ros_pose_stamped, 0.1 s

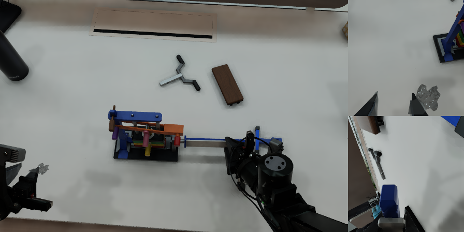R 413 -121 53, 77 42 -47, -52 -1 -86, 20. L 285 279 205, 74 -8 -67, -15 -99 -5, 32. Camera 149 0 765, 42 2 -91, 5 -100 0
right_pose: {position: {x: 0.4135, y: -0.1207, z: 0.0530}, orientation: {x: -0.681, y: 0.522, z: -0.207, w: 0.471}}
right_gripper: {position: 0.0196}
left_pose: {position: {x: 0.2848, y: 0.2791, z: 0.2046}, orientation: {x: 0.911, y: -0.080, z: 0.405, w: 0.010}}
left_gripper: {position: 0.0316}

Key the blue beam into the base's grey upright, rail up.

right_pose: {position: {x: 0.4166, y: -0.1238, z: 0.0554}, orientation: {x: -0.672, y: 0.527, z: -0.219, w: 0.472}}
right_gripper: {position: 0.0000}
left_pose: {position: {x: 0.2867, y: 0.2879, z: 0.2101}, orientation: {x: 0.883, y: -0.076, z: 0.461, w: 0.042}}
left_gripper: {position: 0.0327}
